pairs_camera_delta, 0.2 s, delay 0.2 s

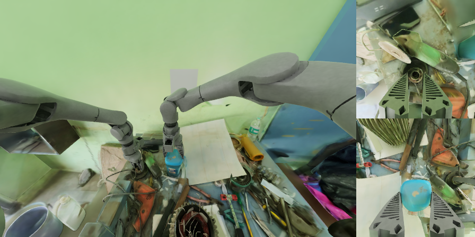R -25 226 647, 4 83 56, -99 -4 12, 98. L -262 329 717, 3 83 56, 92 19 -33, 48. Base. Camera 703, -1 -86 -51

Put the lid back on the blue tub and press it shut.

R: position x=+2 y=+12 z=+29 rotation rx=+0.3 ry=+7.5 rz=+4.2 grip=-23 | L: position x=+0 y=+2 z=+1 rotation rx=-0.1 ry=+0.0 rz=+0.0 grip=-7 | base forward=+0 left=+0 turn_left=+0.0
